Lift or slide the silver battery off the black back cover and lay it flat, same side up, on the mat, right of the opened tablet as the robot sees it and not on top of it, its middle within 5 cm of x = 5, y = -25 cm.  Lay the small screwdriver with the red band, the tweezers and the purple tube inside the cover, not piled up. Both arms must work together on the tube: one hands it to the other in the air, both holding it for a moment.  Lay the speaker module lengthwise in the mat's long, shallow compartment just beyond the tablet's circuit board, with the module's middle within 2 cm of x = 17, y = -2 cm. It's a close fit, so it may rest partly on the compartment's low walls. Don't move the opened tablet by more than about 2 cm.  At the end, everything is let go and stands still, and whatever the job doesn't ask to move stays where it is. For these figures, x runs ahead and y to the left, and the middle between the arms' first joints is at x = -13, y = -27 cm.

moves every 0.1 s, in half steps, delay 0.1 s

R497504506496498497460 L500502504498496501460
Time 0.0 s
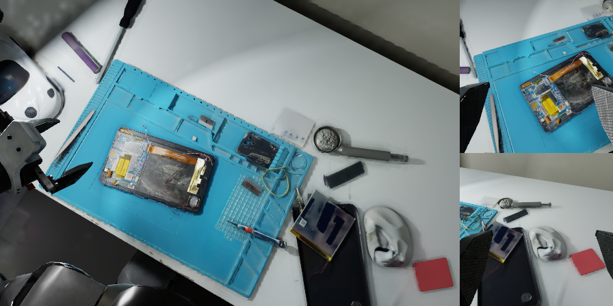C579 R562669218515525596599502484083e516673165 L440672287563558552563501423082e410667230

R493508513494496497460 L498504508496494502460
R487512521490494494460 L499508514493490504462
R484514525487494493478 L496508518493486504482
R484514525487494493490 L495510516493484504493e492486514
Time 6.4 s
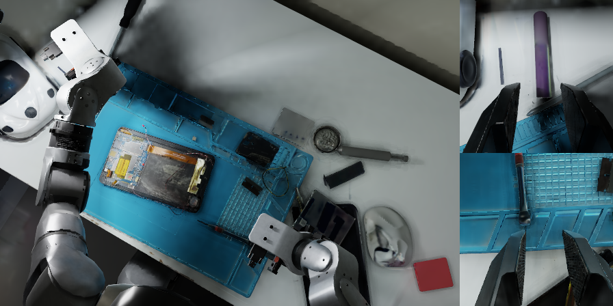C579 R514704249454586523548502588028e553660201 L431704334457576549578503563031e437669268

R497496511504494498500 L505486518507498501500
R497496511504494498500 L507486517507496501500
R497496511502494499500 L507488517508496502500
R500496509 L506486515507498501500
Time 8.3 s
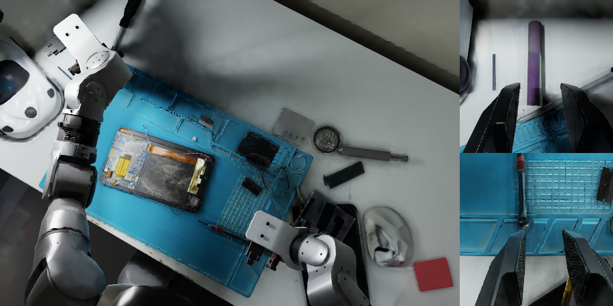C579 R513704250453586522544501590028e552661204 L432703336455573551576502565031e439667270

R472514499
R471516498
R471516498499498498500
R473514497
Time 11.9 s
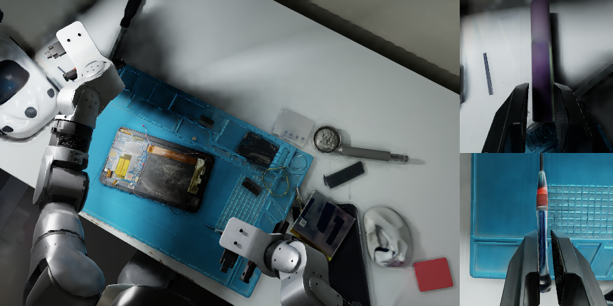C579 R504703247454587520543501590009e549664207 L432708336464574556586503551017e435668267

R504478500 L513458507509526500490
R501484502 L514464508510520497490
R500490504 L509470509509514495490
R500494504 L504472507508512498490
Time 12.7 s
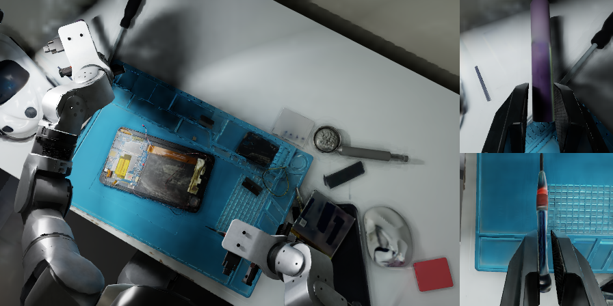C579 R505701247454586521543501590009e550663207 L435703335476572565595503532017e430668265

L499476507506506499490
L501476506508506498490
L499474507508508498490
Re507488501 L502474508508508498490
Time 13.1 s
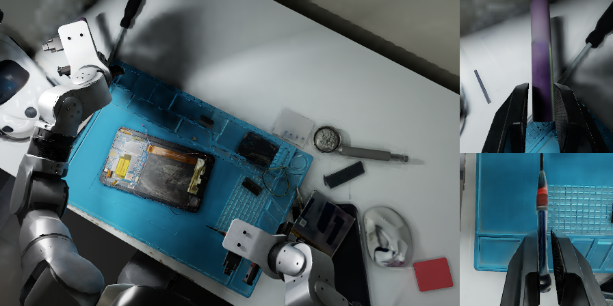C579 R505701247454586521542500591009e550663207 L435702335478572566596503528017e428667265

Re507488501 L500474509508506498490
L499476507508506498490
R497504499 L499476507509506500490
L498476508509504500490e499502498
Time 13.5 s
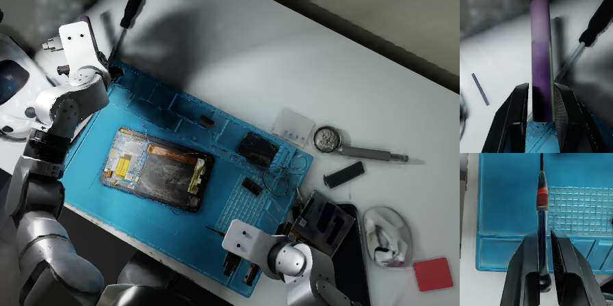C579 R504701247453586521542501591009e551662208 L436701335481571568597503524017e428667264

L498478508506500499490
L492480507
L493478508506498499490
L496480509506498499490
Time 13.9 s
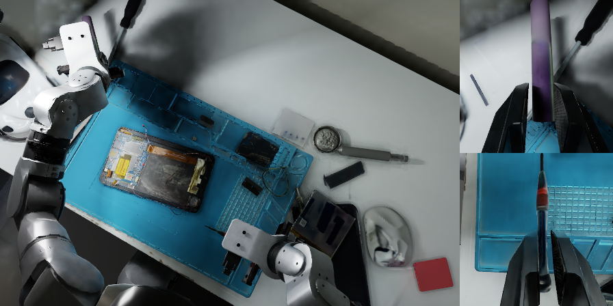C579 R504701247454586521542501591009e551662208 L436700335483571568597502523017e428667264

L496482509508498498490
L495486507506498499490
L497488506
L496496502
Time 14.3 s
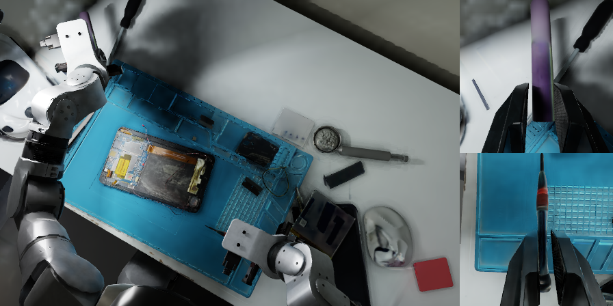C579 R505701247454586521542501591009e551662208 L436699336483569570597501523017e428667264

hold
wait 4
R511500494
R521500488500502500492
R539502479501506502492
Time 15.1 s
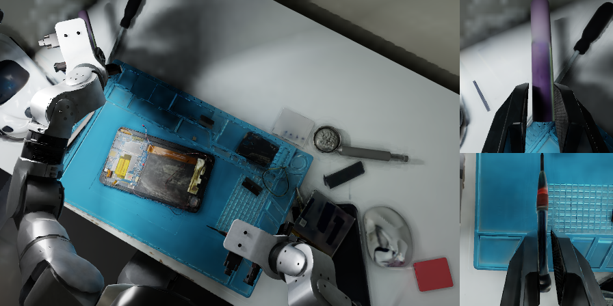C579 R508702245455587521544501590009e552660203 L436698336482569570597501524017e427667264

R543500474502508504492
R557500471503508501492
R560496472505508502492
R552498478504506500492
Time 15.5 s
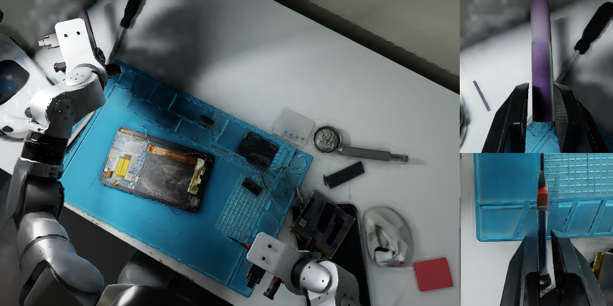C579 R517703239456587522549502587009e554655193 L435698336482569570597501524017e427667264

R553496480507508501492
R557496475505508502492
R571500468503512501492
R569496476506510503492
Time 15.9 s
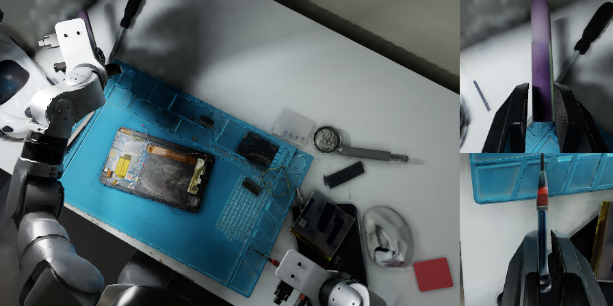C579 R528704233458587525555502584009e554647182 L435698336482569570597501524017e427667264

R571496475505510502492
R572496474507510501492
R574498473507510501492
R576500472507512501492
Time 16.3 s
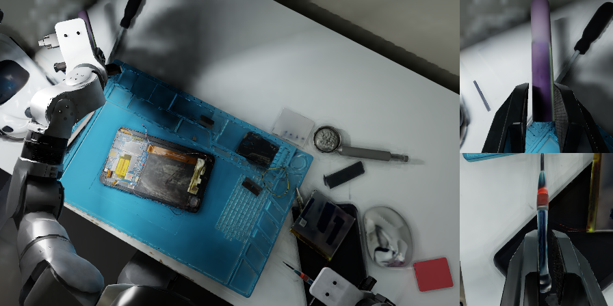C579 R540705227459586529560502580009e552640177 L435698336482569570597501524017e427667264

R565500478504510500492
R546520484502506499492
R531540490
R518552488
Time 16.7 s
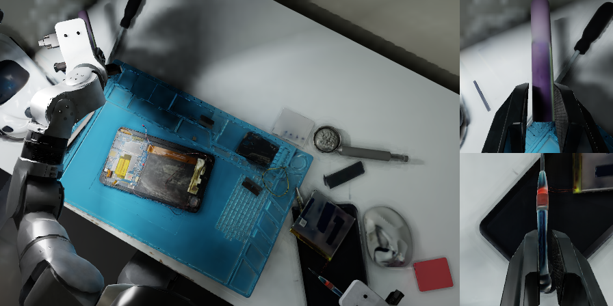C579 R548708225459584535564499577009e551642175 L435698336482569570597501524017e427667264

R513548482
R507536484
R505528488
R504516491
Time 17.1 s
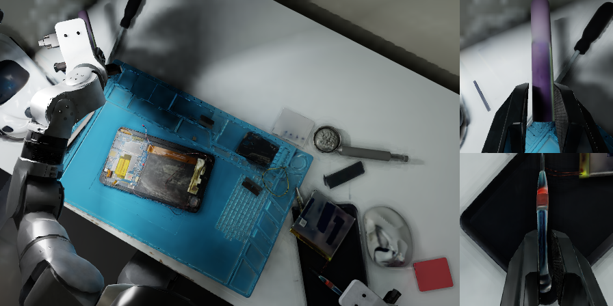C579 R549714224460585534564500577009e551647175 L435698336482569570597501524017e427667264

R504510491
R504504491497502499514
R502504492497502499511
R501502493497502499508
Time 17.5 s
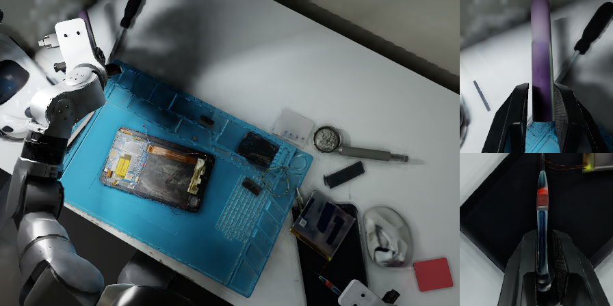C579 R549715223460585533564500577019e551648176 L435698336482569570597501524017e427667264

R502502495
R504500495
R504500498
R504488498
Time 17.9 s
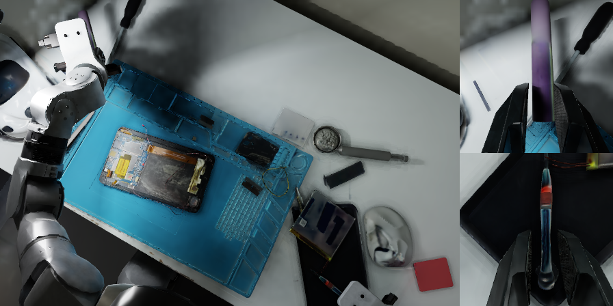C579 R549715223460586533564501577019e551647175 L435698336482569570597501524017e427667264

R502476499
R499454510502494504523
R495440523506490506523e504478503
R493426533507482508513e507482508
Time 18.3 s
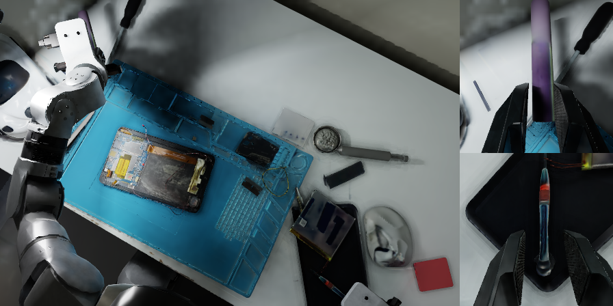C579 R550708224459586531561501580041e552643176 L435698336482569570597501524017e427667264

R493416541507478508500
R496420539505478509500
R494432531505480509500
R495452521502488508500
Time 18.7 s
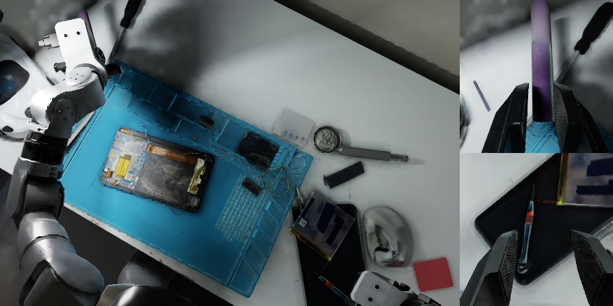C579 R549696230452583528550500587041e553641178 L435698336482569570597501524017e427667264

R497466515501492506500
R498480508
R497490504
R498496501
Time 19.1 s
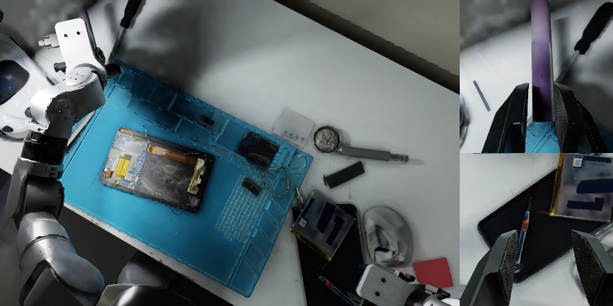C579 R549692232450582526547501589041e554641180 L435698336482569570597501524017e427667264

R499496503
R499496503
R499496503
R499496503
hold
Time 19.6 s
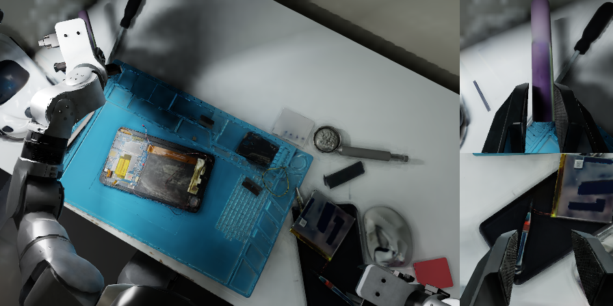C579 R549692232449582526547501588041e554641180 L435698336482569570597501524017e427667264

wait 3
L513496502503506501490e501498502
L549482510507522501490e504496507
L603466514513546502490e509492513
L657450507520572503490e515488519
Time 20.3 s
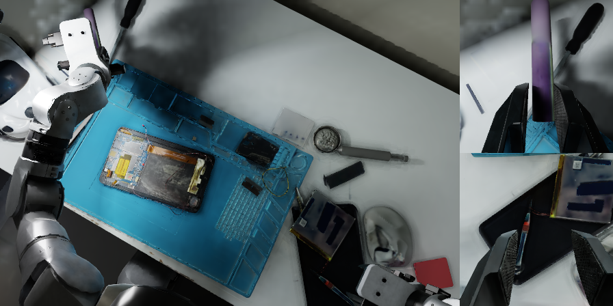C579 R549691232449582526547501588041e554641180 L443696337491566574599500513017e428667265

L700444486522592506490e517486523
L725446449521608509490e521484525
L735458405518620513490e523480526
L720476360513626516490e521478525
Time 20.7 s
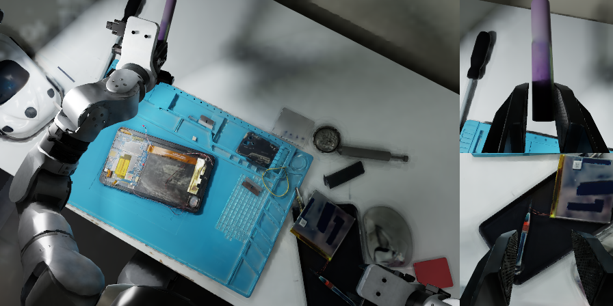C579 R549691232449582526547501588041e554641180 L484685328543556571583506445017e432663269

L691494324509626520490e521476525
L649516302503622526490e521478522
L602532295499614528490e520478519
L555540310497598531490e518480515
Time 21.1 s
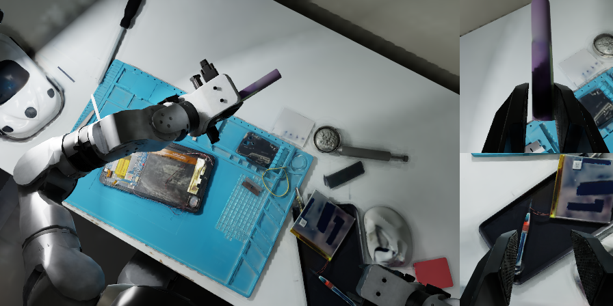C579 R549691232449582526547501588041e554641180 L508686300571561534532515406017e434659273

L521540335496582530490e514482513
L501534374495562523490e512486509
L494522423497540515490e507492505
L499510464498518508490e506496503
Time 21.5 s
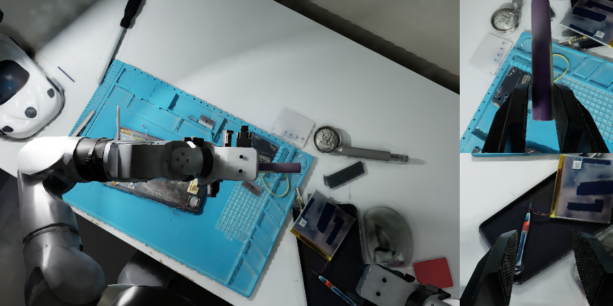C579 R549691232449582526547501588041e554641180 L509692276569573501488513402017e436657275

L503500489501506502490
L505498497
L504496498
L504496500
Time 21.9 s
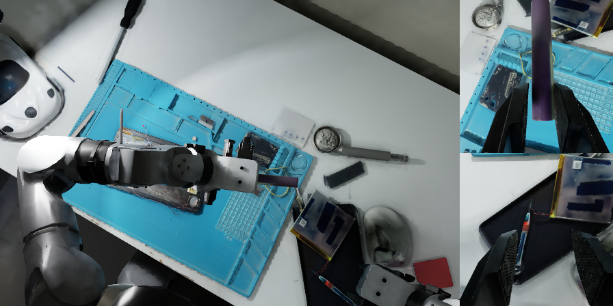C579 R549691232449582526547501588041e554641180 L509692275568574501486514402017e436656275

L504496500
L505496502
L504496503
L504498503
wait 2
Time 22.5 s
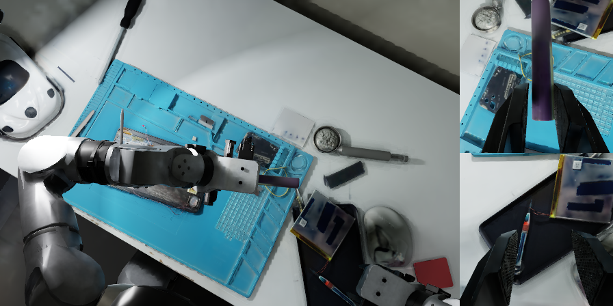C579 R549691232449582526547501588041e554641180 L509692275568573500486514402017e437656275

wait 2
R499500503e501502502
R498502508502500504500e502506504
R494504517505500509500e503512510
R484508525505500513500e504518516
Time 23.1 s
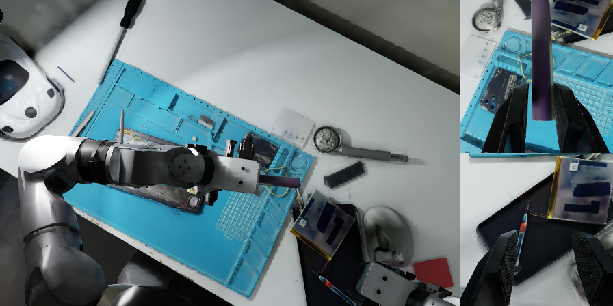C579 R549691234448581528547499588041e554642181 L509692275568573500486514402017e437656275

R477508533505500518500e506522524
R471510539504498520500e507524530
R468510545504496520500e508526539
R462508551503494521500e508522548
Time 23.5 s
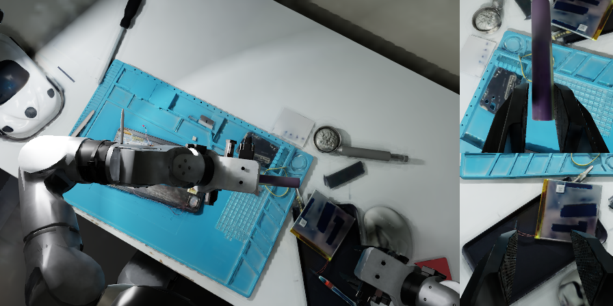C579 R544691243439573532545499589041e556646188 L509692275568573500486514402017e437656275

R455506555502490520500e509518557
R453504556498486517500e506512565
R450504555496484514500e505508571
R450500555496482509500e500498575
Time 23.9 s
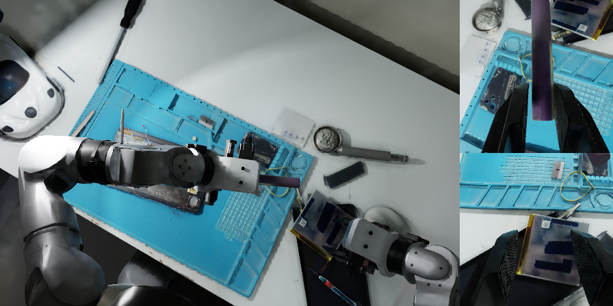C579 R537690254431567528538500592041e557648198 L509692275568573500486514402017e437656275

R453500551493480504500e496490575
R455498547492478498500e492482577
R462496544492480490500e488474573
R469494540492480486500e487468567
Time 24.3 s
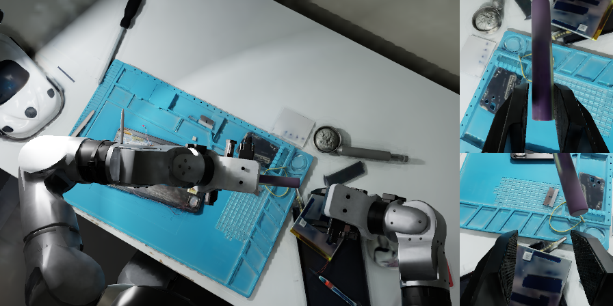C579 R529687264429569516524502597041e555644213 L509692275568573500486514402017e437656275

R478494535493484483500e483466560
R483492532495486482500e482466554
R491492525497490481500e482466542
R492490523498490483500e483470535
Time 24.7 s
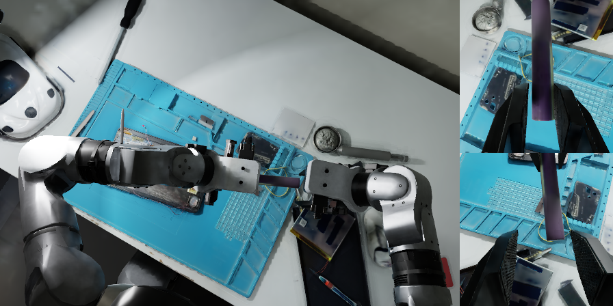C579 R526685270435576509516502599041e553639221 L509692275568573500486514402017e437656275

R499492519498494485500e485476527
R500496512499496489500e489486517
R499498507499498494500e494492510
R498498505
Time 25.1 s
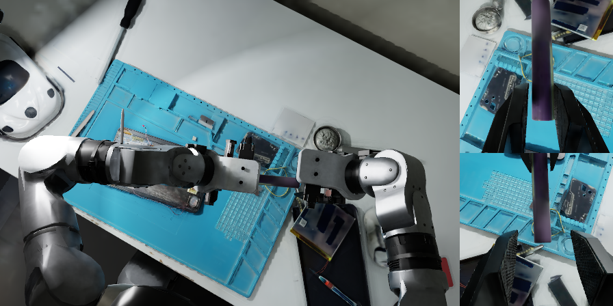C579 R527685272440580507514501599041e551636224 L509692275569573500486514402017e437656275

R498496505
R497496504
R496496505
R496498502
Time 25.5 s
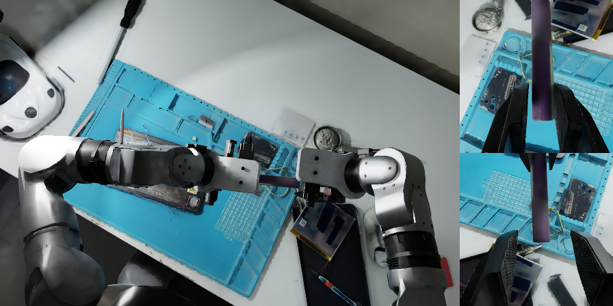C579 R526684272441580507514501599041e551636225 L509692275569573500486514402017e437656275

hold
hold
hold
R494508501
R487516501
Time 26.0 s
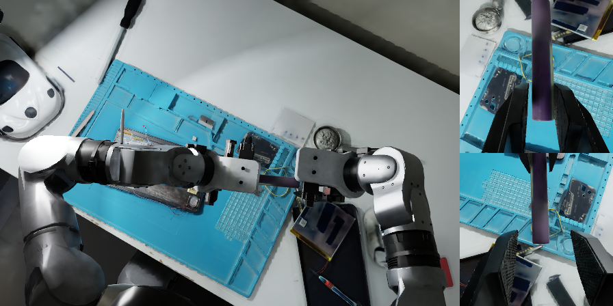C579 R526684272441580507513501599041e551636225 L509692275569573500486514402017e437656275

R482524501
R480530497
R480532497
R490522499
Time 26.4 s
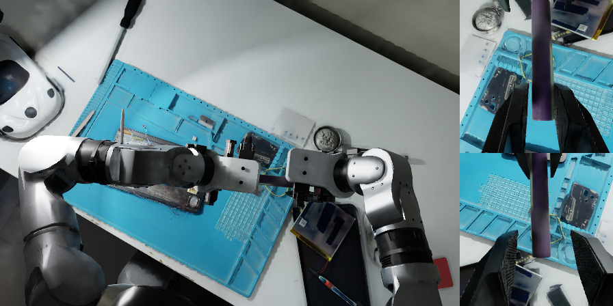C579 R522689272440580507514501599041e550637226 L509692275569573500486514402017e437656275

R490522499
R490522499
R492522498
R493520499
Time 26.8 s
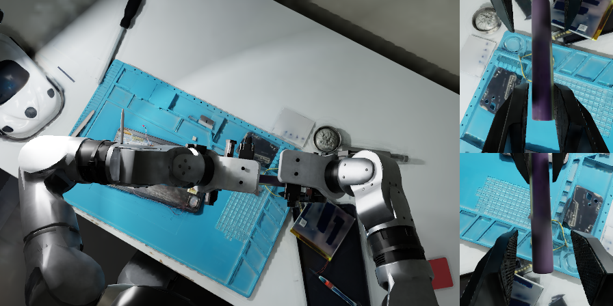C579 R520691273440579507514501599041e550638226 L509692275569573500486514402017e437656275

R493520499
R495516498
R499510498
R501506497501498497460
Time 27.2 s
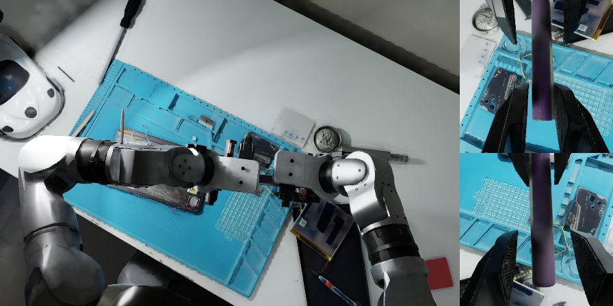C579 R519693273440579508514501599041e550639227 L509692275569573500486514402017e437656275

R501506497501498497460
R501506497499498498473
R504504498499500498483
R504504498500500500483
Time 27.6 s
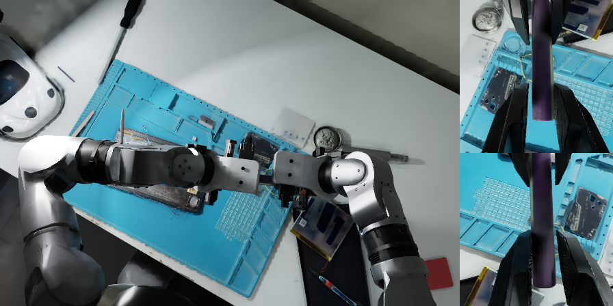C579 R519693273440580507513501599018e550639227 L509692275568573500486514402017e437656275

R502504499500500500483
R502504499
hold
hold
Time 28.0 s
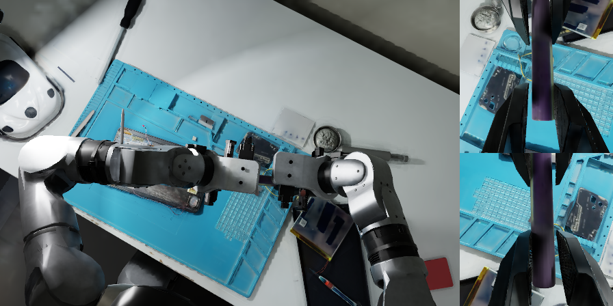C579 R519693273440579507513501599018e550640227 L509692275568573500486514402017e437656275

hold
L501498502500500500514
L500498500500500500513
L500498500500500500510
R496492502 L496504500
R495492503 L496506500
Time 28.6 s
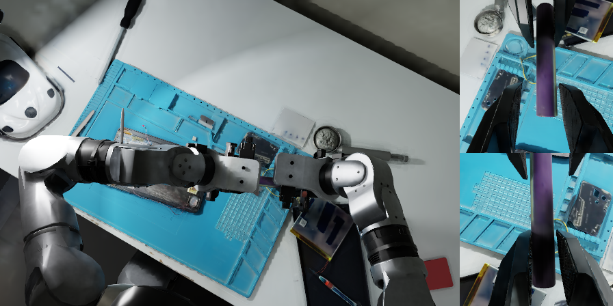C579 R520694272441580507514502599018e550640227 L510691275569572500486514402029e437656275

R495492503 L497504499
R496494502 L495498498
R496496502 L493492499
L494484501
L497484499
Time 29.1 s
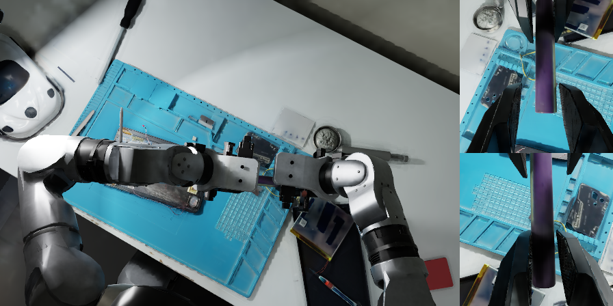C579 R520694272440580507513501599018e550640227 L508690276568573501487513402029e436656275

L498484496
L499486494
L498484496
L499486494
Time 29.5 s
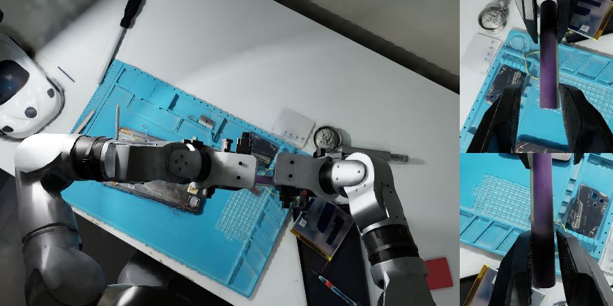C579 R519694272440580507513501599018e550640227 L508689276568573501487513402029e436655275

L497486495
L499486494
L498486496
L500486496
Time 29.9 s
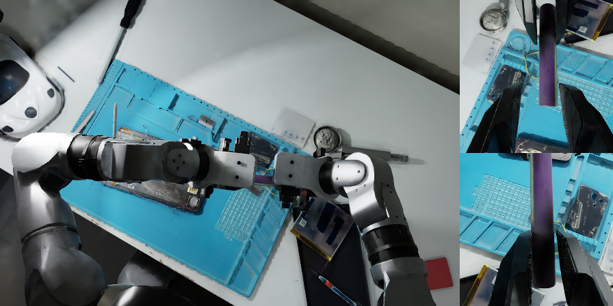C579 R519694272440580507513501599018e550640227 L508687276568573501487513402029e436654276

L499488494
L499488494
L498488496
L498486496
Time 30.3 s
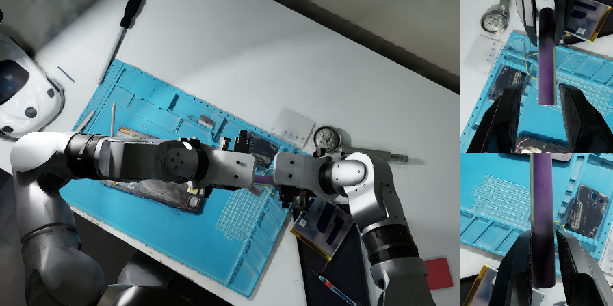C579 R519694272440580507513501599018e550640227 L507686276568573501487513402029e436653276

L497486495
L500488496
L500492496
L500496496
